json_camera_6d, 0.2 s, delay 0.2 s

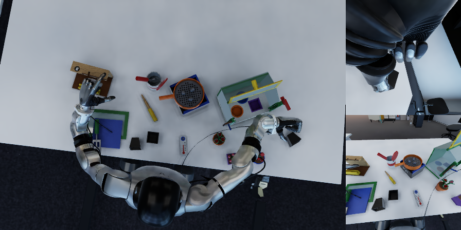R 455 78 1414, 44 80 41, -83 54 -16, 51, tips -15 -65 136, -16 -130 133, 0 -81 80, 14 -82 76, 29 -85 72. L -233 -108 1339, 88 -41 24, -15 -72 -68, 88, tips -18 36 135, -21 148 127, -1 80 80, 14 84 74, 31 84 74. Camera 1461, 0 -15 -99
{"right": {"position": [0.455, 0.078, 1.414], "rotation": [0.350, 0.271, -0.897, -0.827, 0.539, -0.160], "gripper": 0.051, "thumb": [-0.015, -0.065, 0.136], "index": [-0.016, -0.130, 0.133], "middle": [0.000, -0.081, 0.080], "ring": [0.014, -0.082, 0.076], "little": [0.029, -0.085, 0.072]}, "left": {"position": [-0.233, -0.108, 1.339], "rotation": [-0.452, -0.559, 0.696, -0.151, -0.721, -0.677], "gripper": 0.088, "thumb": [-0.018, 0.036, 0.135], "index": [-0.021, 0.148, 0.127], "middle": [-0.001, 0.080, 0.080], "ring": [0.014, 0.084, 0.074], "little": [0.031, 0.084, 0.074]}}

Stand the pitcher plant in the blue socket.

{"right": {"position": [0.455, 0.076, 1.411], "rotation": [0.347, 0.280, -0.895, -0.826, 0.543, -0.150], "gripper": 0.056, "thumb": [-0.015, -0.065, 0.136], "index": [-0.016, -0.130, 0.133], "middle": [0.000, -0.081, 0.080], "ring": [0.014, -0.082, 0.076], "little": [0.029, -0.085, 0.072]}, "left": {"position": [-0.233, -0.108, 1.339], "rotation": [-0.452, -0.558, 0.696, -0.151, -0.721, -0.676], "gripper": 0.088, "thumb": [-0.018, 0.036, 0.135], "index": [-0.021, 0.148, 0.127], "middle": [-0.001, 0.080, 0.080], "ring": [0.014, 0.084, 0.074], "little": [0.031, 0.084, 0.074]}}
